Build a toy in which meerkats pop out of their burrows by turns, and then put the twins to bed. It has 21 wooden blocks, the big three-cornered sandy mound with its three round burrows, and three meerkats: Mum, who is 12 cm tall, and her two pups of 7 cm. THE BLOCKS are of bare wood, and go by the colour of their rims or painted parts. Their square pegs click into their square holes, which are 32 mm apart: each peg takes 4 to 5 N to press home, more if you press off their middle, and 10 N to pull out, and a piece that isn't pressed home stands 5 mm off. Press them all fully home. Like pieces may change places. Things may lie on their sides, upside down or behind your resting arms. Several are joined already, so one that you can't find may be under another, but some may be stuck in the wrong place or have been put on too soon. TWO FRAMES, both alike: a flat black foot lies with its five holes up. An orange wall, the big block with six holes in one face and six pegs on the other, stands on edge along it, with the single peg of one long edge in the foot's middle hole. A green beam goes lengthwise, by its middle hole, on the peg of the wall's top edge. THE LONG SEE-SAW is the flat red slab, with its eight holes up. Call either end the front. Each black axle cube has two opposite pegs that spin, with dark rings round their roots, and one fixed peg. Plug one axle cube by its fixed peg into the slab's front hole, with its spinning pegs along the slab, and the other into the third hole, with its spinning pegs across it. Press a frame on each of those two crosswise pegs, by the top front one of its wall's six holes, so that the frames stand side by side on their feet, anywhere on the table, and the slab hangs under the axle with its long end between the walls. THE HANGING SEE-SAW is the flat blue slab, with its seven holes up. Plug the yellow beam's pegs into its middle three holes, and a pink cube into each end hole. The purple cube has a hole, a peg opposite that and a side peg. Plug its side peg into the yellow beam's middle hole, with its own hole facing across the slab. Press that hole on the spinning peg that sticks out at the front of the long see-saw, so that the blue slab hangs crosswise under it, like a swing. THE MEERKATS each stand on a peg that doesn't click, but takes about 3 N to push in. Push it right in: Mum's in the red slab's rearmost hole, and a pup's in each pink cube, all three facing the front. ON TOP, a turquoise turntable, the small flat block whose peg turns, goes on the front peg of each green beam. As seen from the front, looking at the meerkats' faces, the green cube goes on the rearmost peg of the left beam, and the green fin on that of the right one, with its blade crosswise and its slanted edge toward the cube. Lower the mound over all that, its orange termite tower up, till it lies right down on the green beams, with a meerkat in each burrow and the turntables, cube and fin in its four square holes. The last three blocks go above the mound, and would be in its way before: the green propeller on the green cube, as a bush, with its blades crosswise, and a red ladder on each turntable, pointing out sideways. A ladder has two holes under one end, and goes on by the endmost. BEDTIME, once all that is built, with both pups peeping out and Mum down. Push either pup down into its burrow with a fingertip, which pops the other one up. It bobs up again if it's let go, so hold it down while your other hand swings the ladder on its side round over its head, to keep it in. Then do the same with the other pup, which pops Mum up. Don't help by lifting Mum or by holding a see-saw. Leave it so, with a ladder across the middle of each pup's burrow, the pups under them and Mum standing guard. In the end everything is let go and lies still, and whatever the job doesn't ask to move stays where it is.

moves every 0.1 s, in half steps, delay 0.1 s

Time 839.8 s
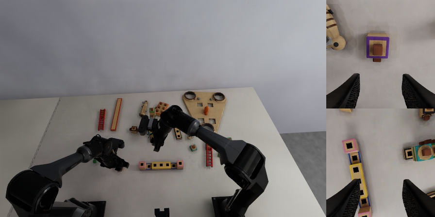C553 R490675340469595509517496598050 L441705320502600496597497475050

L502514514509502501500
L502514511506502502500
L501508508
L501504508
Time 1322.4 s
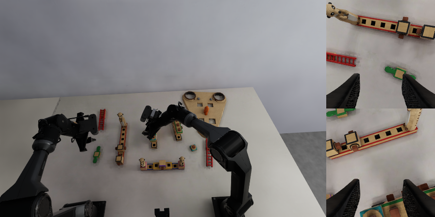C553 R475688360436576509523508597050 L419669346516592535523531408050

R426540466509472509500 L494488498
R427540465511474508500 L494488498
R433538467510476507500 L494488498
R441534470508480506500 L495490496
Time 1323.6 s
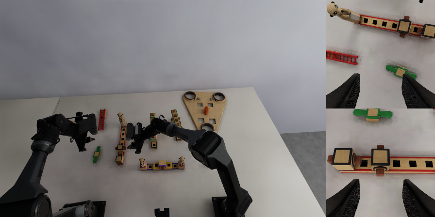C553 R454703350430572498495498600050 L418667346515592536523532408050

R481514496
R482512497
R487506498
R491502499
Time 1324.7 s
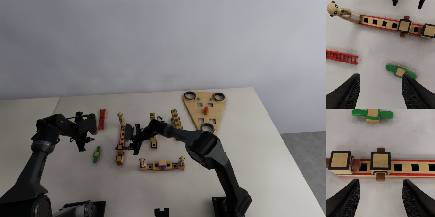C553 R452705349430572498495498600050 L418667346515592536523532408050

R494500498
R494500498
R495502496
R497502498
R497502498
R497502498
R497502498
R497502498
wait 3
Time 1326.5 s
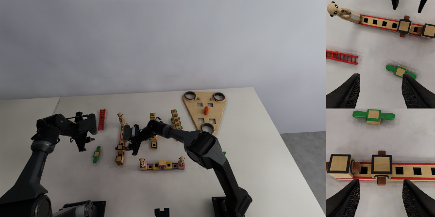C553 R450706349430571497495499600050 L418667346515592536523532408050

R479520502
R482518504
R481516506
R480516508
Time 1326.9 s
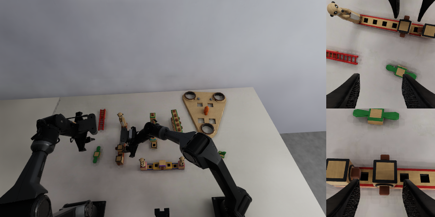C553 R446710348430571496493499600050 L418667346515592536523532408050

R484512506
R488510503
R489510505
R488510506
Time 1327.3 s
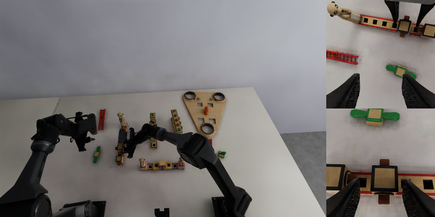C553 R443713348430571496494499600050 L418667346515592536523532408050

R491508506
R491506506
R491508506
R494506505
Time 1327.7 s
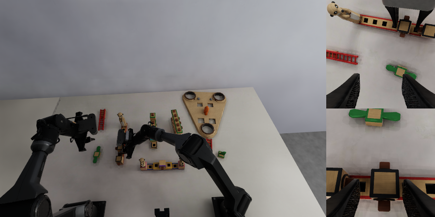C553 R441715348430571496494499600050 L418667346515592536523532408050

R496504505
R498500506
R500498507
R500498507
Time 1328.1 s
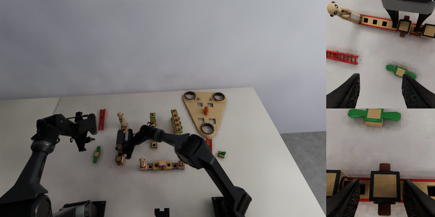C553 R441715348430571496494499600050 L418667346515592536523532408050

R501500506
R501500506
R501500506
R501500506
R501500506
R501500506
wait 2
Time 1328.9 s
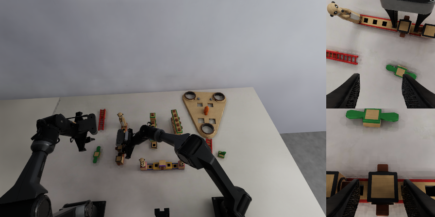C553 R440715348430571497495499600050 L418667346515592536523532408050

hold
R502500501502500501460
R502500501502500501460
R502500501500498500466
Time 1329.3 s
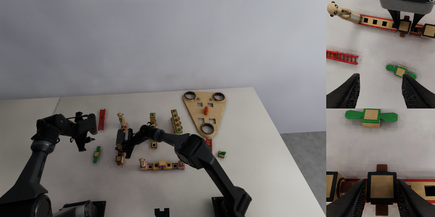C553 R440715349430571497496499600033 L418667346515592536523532408050

R503500500500498500470
R503500500500498500470
R501500498500498500470
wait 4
R501490498
R501480498
R505452504
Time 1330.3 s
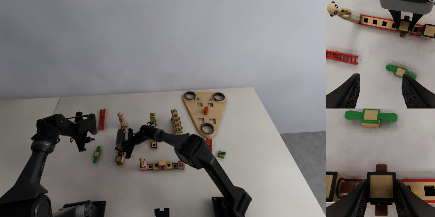C553 R440715349430571498496499600031 L418667346515592536523532408050

R509424509502502501490
R522406524505504504490
R532398541508508506490
R539398555511510508490
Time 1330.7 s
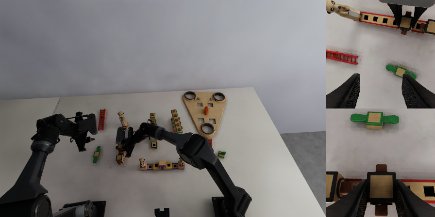C553 R443709349431572496496501600031 L418667346515592536523532408050

R530424544510508507490
R535430540511508505490
R544430539511508505490
R551420542511510505490
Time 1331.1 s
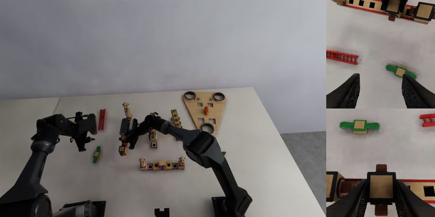C553 R448700355430571502501498600031 L418667346515592536523532408050

R538430537511508505490
R541428539511508505490 L512504511498502496510
R546428538511508505490 L524508522496504492510
R556422538511510505490 L532512531494506491505
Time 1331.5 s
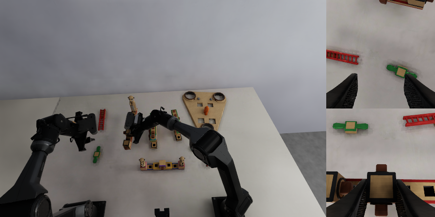C553 R455693361430571507505495600031 L418667346515592536523533408057

R543434533511508505490 L530514524494506491500
R545432533514508505490 L542520530491508489516
R552428530514510505490 L555526540491510486516
R563422533514510505490 L567530548487512483508
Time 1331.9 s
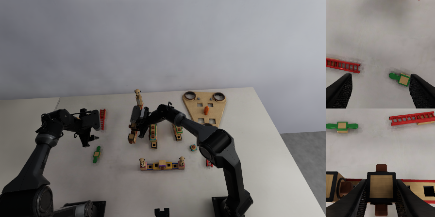C553 R463686365429570512510492599031 L423668351520592534521529407071

R546434528512508504490 L550524533491508486500
R550434526512510504490 L554526534491508486517
R559432525512510504490 L563530536489510485517
R567426526513512502490 L576536542487512483508
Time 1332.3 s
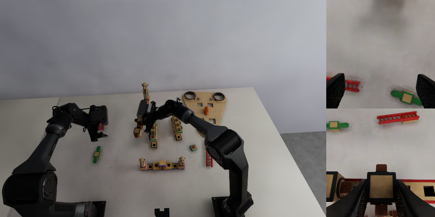C553 R471679369430569518515489598031 L431672358528592528519524405088

R550436523512510504490 L556530528489508487500
R554436521513510502490 L559532525489508487500
R560436519513510502490 L565536527489508487500
R572430517515512503490 L578542532486510485500
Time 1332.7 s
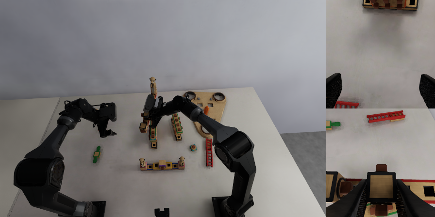C553 R480672372431568524520486597031 L440676363535591522515518403092

R554440517512510504490 L558532522488508489500
R557438516513512502490 L560534519488506489500
R563436511514512501490 L566538518489506487500
R575432509516514502490 L579546520488508486500
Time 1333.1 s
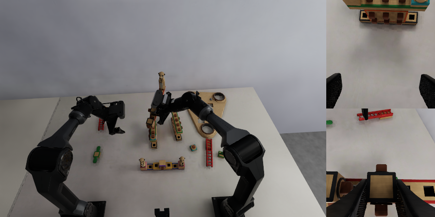C553 R489666375433567530526483595031 L449681368540590516511512401092

R556442511513510502490 L558536515490506490500
R559442508513512502490 L558536512490506490500
R566442503514512501490 L562540513490506490500
R578436502516514499490 L572548513488508489500
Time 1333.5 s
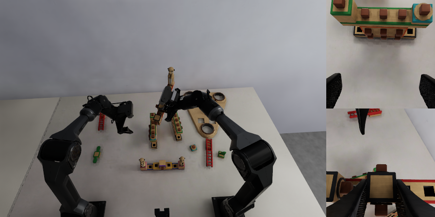C553 R499660375435567537531479593031 L458687370545589509508506401092

R558444505514512501490 L556538508490506490500
R558446502514512501490 L542536503493502493500
R557450496513512499490 L532534503
R558452495513512499490 L529534504
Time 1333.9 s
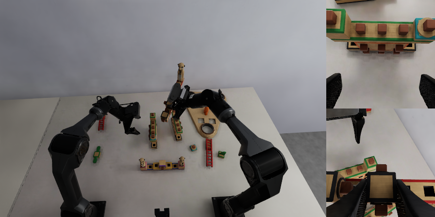C553 R508654375438566543536475590031 L466692371549587504505501400092

R554452497513512499490 L528534503
R540458499512508501490 L522528501
R533464499512508501490 L514522498
R530466499512506501490 L510518497
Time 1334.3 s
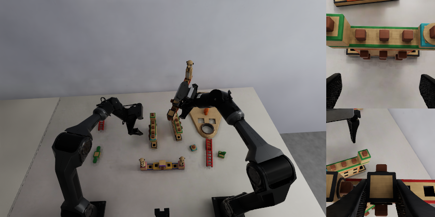C553 R515651375441565548540473587031 L469695372549587504506502400092

R528466498512506501490 L508516496
R527466500512506501490 L508516496
R523466499512504501490 L508516496
R523468499510504500490 L508516496
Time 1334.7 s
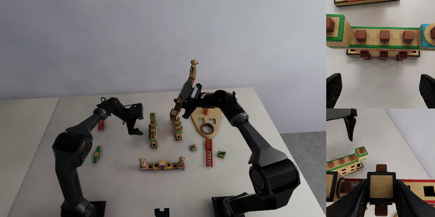C553 R519649374442564550543472586031 L469695372549587504506502400092

R523470499511504498490 L508516496
R518470498510504500490 L508516496
R514472501510504500490 L506514495
R510474500509502501490 L502508497
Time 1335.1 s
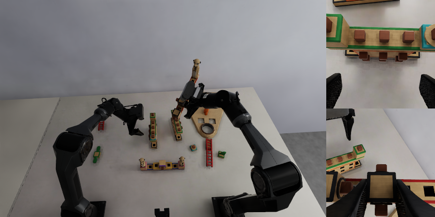C553 R521648373443564551544471585031 L470696372550587504506501400092

R509476501509502501490 L501504498
R507476500509502501490
R506476502509502501490
R506474502509502501490
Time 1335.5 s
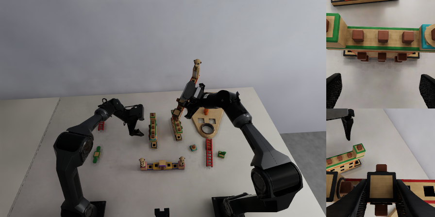C553 R521648373444565551544471585031 L470697372550587503506500400092

R506474502509502501490
R506474502509502501490
R506474502510502503490
R506474502510502503490
R505476504509502501490
R504480505509502501490
R504480505509502501490
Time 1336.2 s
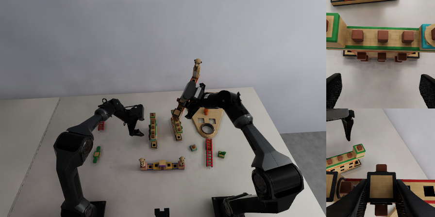C553 R522647373443564552544470585031 L470697371550587503506500400092

R504480505509502501490
R504480505509502501490
R504480505509502501490
R503484507507502500490
R503490507
R502494504
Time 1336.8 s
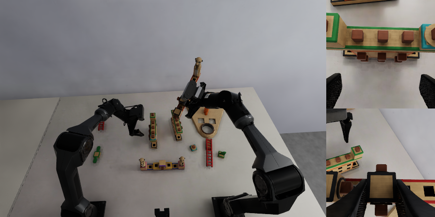C553 R522646373443563553544468584031 L470697371550587503506500400092

R500494503
R500494503
R500494503
R500494503
R500494503
R500494503
R500494503
R499496502
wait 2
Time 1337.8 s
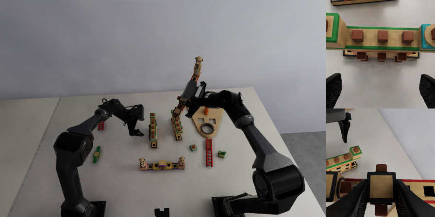C553 R522645374444562554544467583031 L470697371550587503506500400092

hold
L506508499498502499500
L510516500
L517526500
L522532501
L517524500
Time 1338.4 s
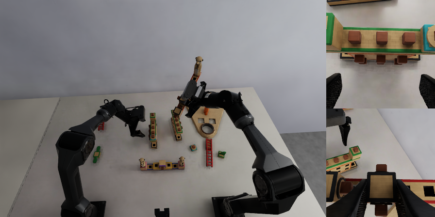C553 R522645374444562554545467583031 L472700371550586502505499400092

L514522501
L513522502
L513522502
L512518501
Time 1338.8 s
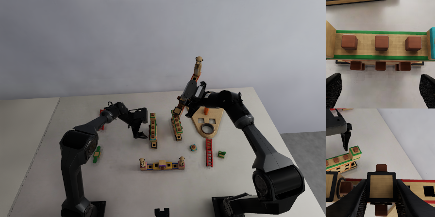C553 R522645374444562554545467583031 L474704371550586502505500400092

L509514501
L509512501
L509514501
L504510501
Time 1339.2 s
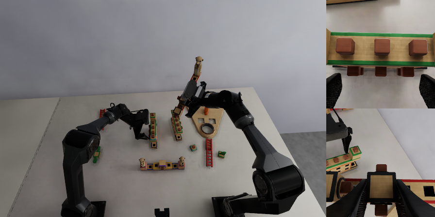C553 R522645374444562554545467583031 L476707371550586502505500400092

L504508501
L506510502
L504508501
L503504500
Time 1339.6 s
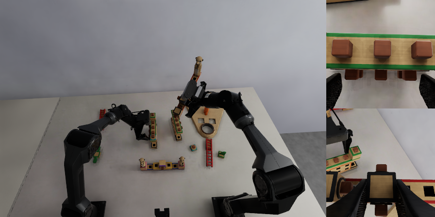C553 R522645374444562555545467583031 L477709371550586502505499400092

hold
hold
hold
L502498501500500500460
L502498501500500500460
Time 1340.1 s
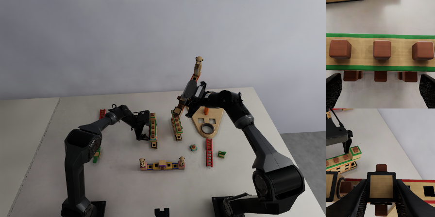C553 R522645374444562555545467583031 L477709371550586502505500400085

L500498500500500500460
L502498501500500500460
L502498501500500500460
hold
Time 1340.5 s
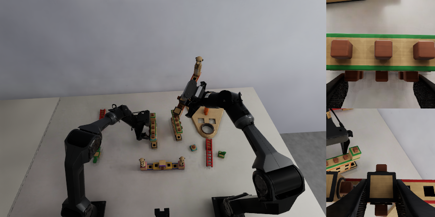C553 R522645374444562555545467583031 L477709371550586502505500400077

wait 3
L500490503
L500482503
L499462502
L498440499
L481436479501488498490
L464436462502478497490
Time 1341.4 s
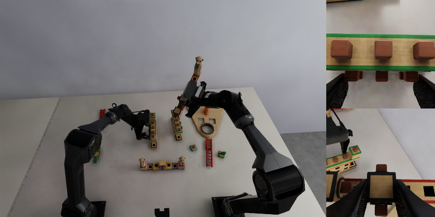C553 R522645374444562555545467583031 L477707371549587501506498400077

L467454467504480498490
L468482472504480498490
L470496481504478498490
L470502481505478496490
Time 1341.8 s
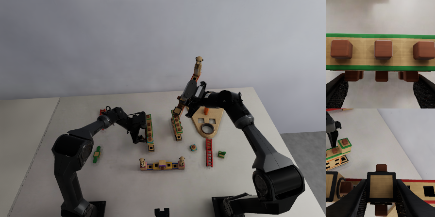C553 R522645374444562555545467583031 L472703363549587504514497401077

L480494490505486496490
L490496503507492497490
L495498511507496497490
L496502512507496497490
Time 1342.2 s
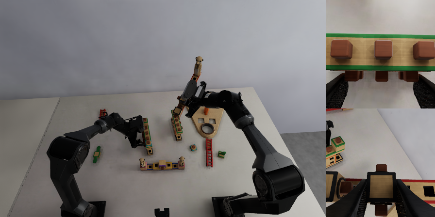C553 R522645374444562555545467583031 L469706360548587507521497402077

L497502508505498496490
L497506508
L495508506
L495506506
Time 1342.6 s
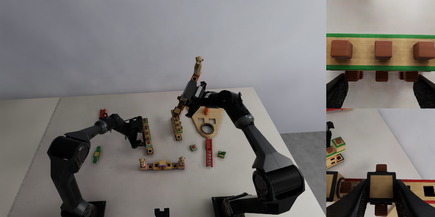C553 R522645374444562555545467583031 L470707360549587509521498402077

L495506506
L495508506
L495504506
L496502505
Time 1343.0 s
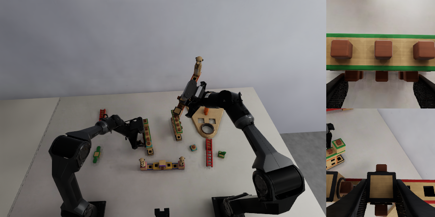C553 R522645374444562555545467583031 L470709360549587509520499402077

L495500504
L493500503
L493500503
L493500503
L493500503
L493500503
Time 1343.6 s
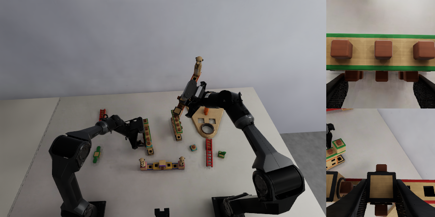C553 R522645374444562555545467583031 L470709361550586510520499402077

L495500504
L495500504
L496500502
L496500502
L496500502
L496500502
R490522500496494499490 L496500502
R480544500491486496490 L496500502
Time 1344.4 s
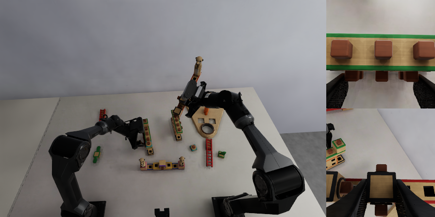C553 R522645374444562555545467583031 L470709361550586510520499402077

R468570497487478493490 L496500502
R460590494481474492490
R459590488481474492490
R457594481480470493490
